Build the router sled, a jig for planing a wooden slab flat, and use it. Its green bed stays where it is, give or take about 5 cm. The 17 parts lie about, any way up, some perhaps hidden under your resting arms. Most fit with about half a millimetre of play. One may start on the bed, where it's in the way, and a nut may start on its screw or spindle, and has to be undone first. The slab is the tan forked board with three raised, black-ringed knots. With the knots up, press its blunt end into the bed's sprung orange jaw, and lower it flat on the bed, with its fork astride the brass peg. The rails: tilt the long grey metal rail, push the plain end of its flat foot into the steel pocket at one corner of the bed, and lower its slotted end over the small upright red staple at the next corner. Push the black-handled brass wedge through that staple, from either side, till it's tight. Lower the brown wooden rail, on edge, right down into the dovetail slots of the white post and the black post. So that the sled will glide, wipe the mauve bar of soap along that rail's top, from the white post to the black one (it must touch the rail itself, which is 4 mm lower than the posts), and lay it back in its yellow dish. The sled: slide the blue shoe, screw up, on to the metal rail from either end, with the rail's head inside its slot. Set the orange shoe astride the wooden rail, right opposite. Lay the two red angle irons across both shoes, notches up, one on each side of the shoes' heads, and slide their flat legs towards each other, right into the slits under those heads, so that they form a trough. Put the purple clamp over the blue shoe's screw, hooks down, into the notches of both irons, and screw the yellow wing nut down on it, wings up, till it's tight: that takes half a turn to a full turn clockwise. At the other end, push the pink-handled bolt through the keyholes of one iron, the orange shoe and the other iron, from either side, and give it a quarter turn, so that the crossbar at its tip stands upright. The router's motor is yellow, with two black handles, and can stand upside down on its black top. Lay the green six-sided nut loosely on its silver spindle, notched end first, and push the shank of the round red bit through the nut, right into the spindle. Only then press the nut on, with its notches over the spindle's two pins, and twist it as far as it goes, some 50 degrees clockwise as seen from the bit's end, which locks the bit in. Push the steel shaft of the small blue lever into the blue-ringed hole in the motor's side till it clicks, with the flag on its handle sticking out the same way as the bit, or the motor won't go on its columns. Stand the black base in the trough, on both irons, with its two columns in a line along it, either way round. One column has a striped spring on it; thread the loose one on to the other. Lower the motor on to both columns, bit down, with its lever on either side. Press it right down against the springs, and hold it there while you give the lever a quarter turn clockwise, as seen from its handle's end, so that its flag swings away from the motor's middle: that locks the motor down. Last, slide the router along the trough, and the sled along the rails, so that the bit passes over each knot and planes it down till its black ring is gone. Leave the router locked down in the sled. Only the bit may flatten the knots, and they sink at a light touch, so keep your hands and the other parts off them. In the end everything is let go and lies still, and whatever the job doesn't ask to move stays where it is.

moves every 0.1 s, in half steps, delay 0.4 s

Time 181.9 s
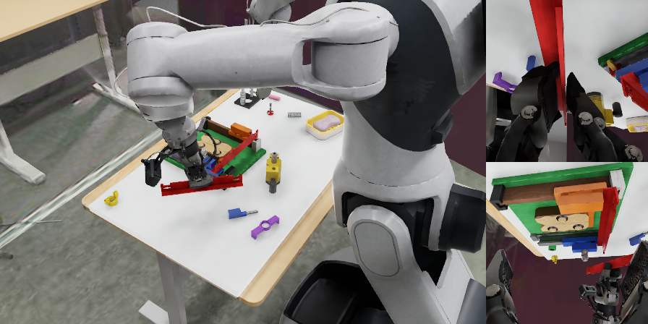C539 R504681548476593472573498431108e546554535 L475698470525597505479500598003e468582411

L494472569499476502498
L497472574501476502497
L498474572501476502497
L500478572502476501498e513488551
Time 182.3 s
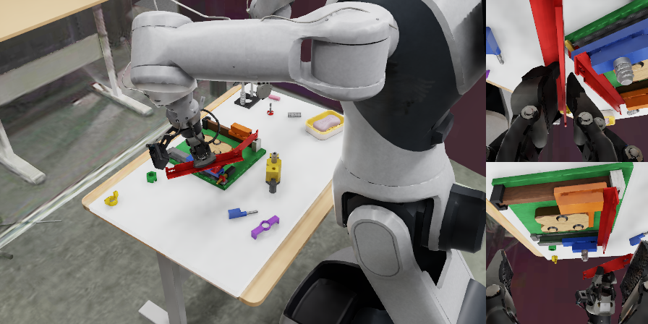C539 R504681548476593472573498431108e546554535 L476693484524597510462500592003e468580418

L499484576502474501498e516492556
L495488565499476502497
L496502563499476502498
L499516566499476502498
